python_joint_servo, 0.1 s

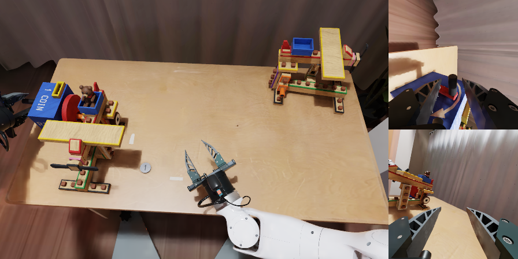R joints -50 -42 -13 -101 20 -30 -52, 408 -29 141, 83 55 12, 51 -82 26, 53. L joints -17 -27 80 -65 157 26 -24, 536 514 133, 85 -17 -50, 50 -1 86, 42. Camera 105 -46 829, 47 3 -88, 7 -100 0
right.servo_j([-0.871, -0.729, -0.222, -1.764, 0.343, -0.520, -0.908])
right.gripper.move(0.053)
left.servo_j([-0.293, -0.471, 1.391, -1.141, 2.732, 0.452, -0.417])
left.gripper.move(0.042)

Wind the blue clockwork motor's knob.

right.gripper.move(0.054)
left.servo_j([-0.286, -0.478, 1.387, -1.136, 2.730, 0.447, -0.416])
left.gripper.move(0.007)
